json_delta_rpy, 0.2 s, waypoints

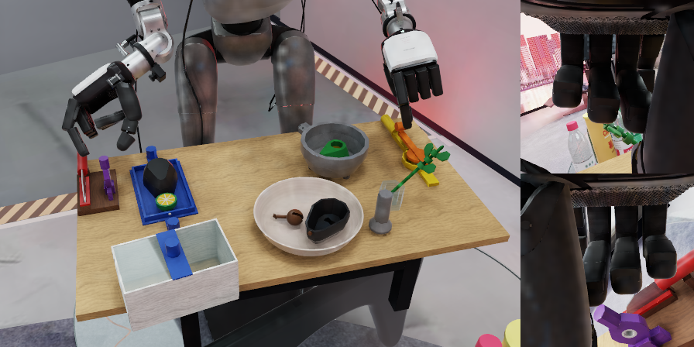R 83 -319 288, 84 3 -55, 5 -100 1, 48, tips 6 78 205, -10 179 199, -14 78 131, -32 79 122, -51 87 115. L 170 235 302, 25 -24 -94, -81 48 -34, 29, tips -56 -95 195, -71 -171 185, -50 -79 119, -66 -78 108, -83 -83 96. Camera 949 -281 874, -76 22 -62, 28 96 0

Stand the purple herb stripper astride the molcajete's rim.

{"right": {"position": {"x": -14.9, "y": -3.9, "z": -4.4}, "rotation": {"roll": 0.8, "pitch": 2.5, "yaw": -1.5}, "grip": 0.42, "thumb": {"thumb_x": 0.0, "thumb_y": 0.3, "thumb_z": 0.1}, "index": {"index_x": 0.0, "index_y": 0.1, "index_z": 0.0}}, "left": {"position": {"x": 0.0, "y": -0.1, "z": 0.0}, "grip": 0.33, "thumb": {"thumb_x": 0.0, "thumb_y": -0.1, "thumb_z": 0.0}, "index": {"index_x": 0.0, "index_y": 0.2, "index_z": 0.0}}}
